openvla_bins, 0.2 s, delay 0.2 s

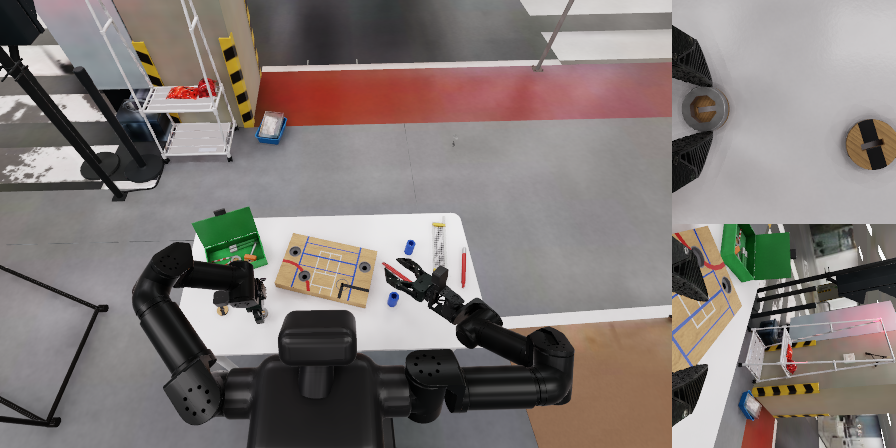R 191 142 1229, -67 -47 57, 74 -47 48, 61. L -285 343 1351, 1 55 84, -13 -83 54, 43. Camera 1327, -1 -55 -84

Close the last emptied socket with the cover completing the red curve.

111 128 129 121 117 132 169 130 116 117 129 132 125 0
